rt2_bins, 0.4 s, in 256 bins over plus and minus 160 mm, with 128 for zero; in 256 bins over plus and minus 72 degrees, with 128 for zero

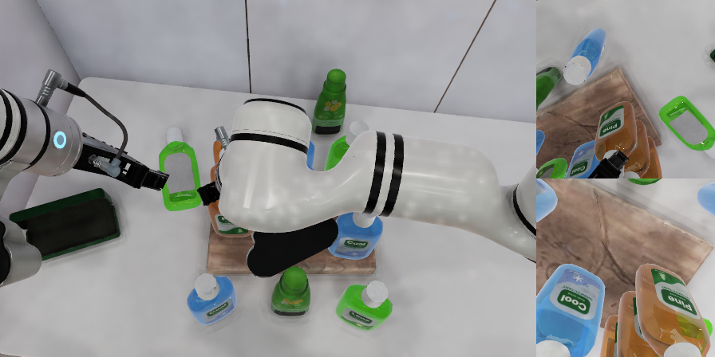R 392 125 199, 38 20 -90, -49 87 -1, 30. L 353 218 317, 37 -21 -91, 47 88 -2, 56. Camera 102 55 764, 48 2 -88, 4 -100 0

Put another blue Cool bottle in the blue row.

0 128 128 128 128 128 128 62 128 128 128 128 128 128 24
